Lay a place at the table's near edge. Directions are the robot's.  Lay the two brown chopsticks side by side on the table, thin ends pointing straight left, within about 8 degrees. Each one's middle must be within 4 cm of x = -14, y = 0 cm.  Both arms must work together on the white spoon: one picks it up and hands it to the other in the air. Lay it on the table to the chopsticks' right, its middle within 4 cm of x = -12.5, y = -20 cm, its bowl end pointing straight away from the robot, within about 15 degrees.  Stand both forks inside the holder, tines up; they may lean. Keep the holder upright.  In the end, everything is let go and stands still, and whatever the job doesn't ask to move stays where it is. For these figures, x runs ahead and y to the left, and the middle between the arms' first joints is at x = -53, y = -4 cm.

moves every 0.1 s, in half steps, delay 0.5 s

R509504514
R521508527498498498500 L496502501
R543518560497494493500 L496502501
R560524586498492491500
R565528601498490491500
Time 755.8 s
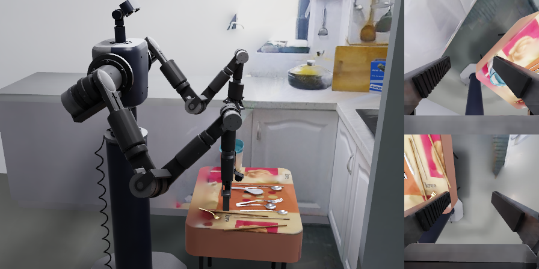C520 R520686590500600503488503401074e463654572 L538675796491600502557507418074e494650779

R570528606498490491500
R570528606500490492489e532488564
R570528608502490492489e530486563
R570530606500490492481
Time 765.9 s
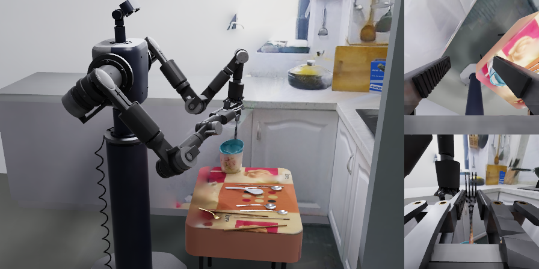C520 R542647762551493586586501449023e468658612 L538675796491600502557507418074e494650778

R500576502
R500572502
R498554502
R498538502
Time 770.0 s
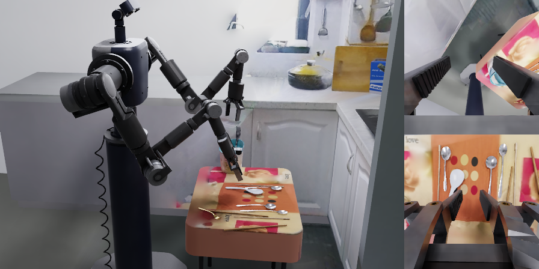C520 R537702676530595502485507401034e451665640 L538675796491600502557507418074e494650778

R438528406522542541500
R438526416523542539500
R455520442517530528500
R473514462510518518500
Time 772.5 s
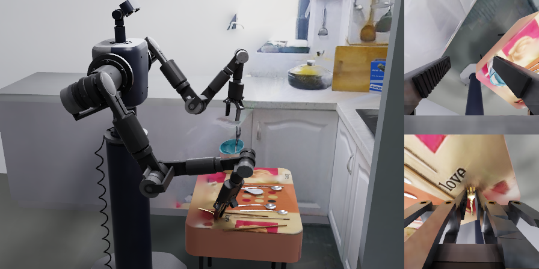C520 R514725640471590532426500433014e460666618 L538675796491600502557507418074e494650778

R502456500
R502440500
R504452499
R504468499
R504484501
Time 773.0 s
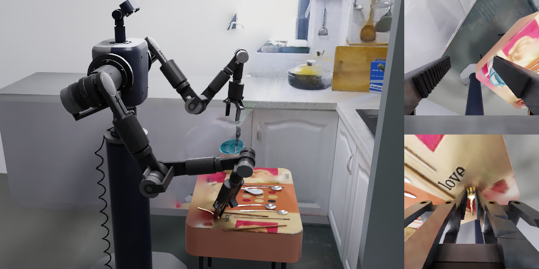C520 R513724640471590532426500433015e461665618 L538675796491600502557507418074e494650778

R502496500
hold
hold
R507492514495494495490
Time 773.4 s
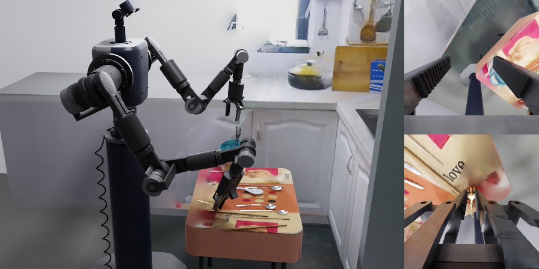C520 R513714639471590531426499433015e463664618 L538675796491600502557507418074e494650778

R513484527492490488490
R524468560486478477490
R534458585478470469490
R538448602475464464490
R539444608475462462490e516474534
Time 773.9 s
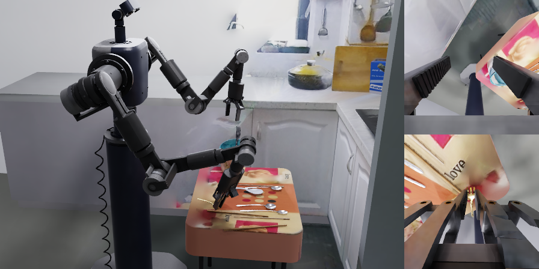C520 R514713640472591530427499432015e463663620 L538675796491600502557507418074e494650778

R535442609480462459490e516476522
R532442603480462457490
R523442609485462454490
R515442613489462453490e506486511
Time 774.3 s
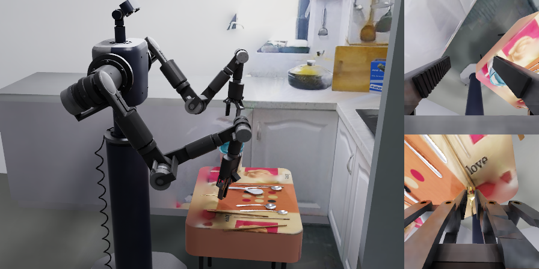C520 R521706655487599511442502419015e464661627 L538675796491600502557507418074e494650778

R509444614491462453490e513484498
R510442608492462451490
R505444605493464454490
R501448602495466456490e518480500
